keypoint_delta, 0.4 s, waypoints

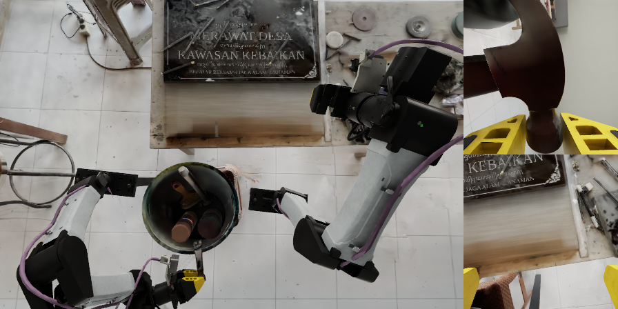R 277 492 186, 4 88 48, 99 2 -12, 93. L -67 723 -307, 95 11 29, 13 -99 -5, 25. Camera 817, 4 99 11, 100 -4 0

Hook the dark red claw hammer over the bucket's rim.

R500500500496500501505500500 L500510500497526501504476498
